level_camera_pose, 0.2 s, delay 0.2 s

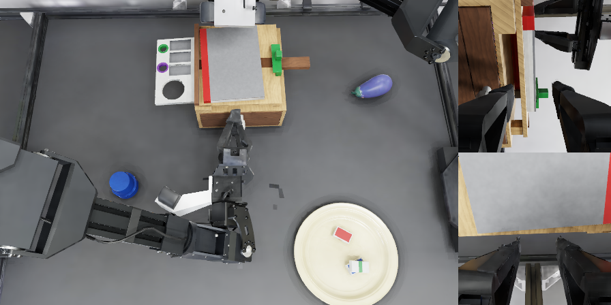R -3 567 437, -5 100 -1, -100 -5 1, 29. L 1 571 236, -1 -1 100, 1 -100 -1, 31. Camera 679, -1 95 30, 100 1 0
R499642359495600499400495501029 L500643309499499600501400499031

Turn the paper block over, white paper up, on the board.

R499640359494600500400494501030 L500643312499499600499400499024
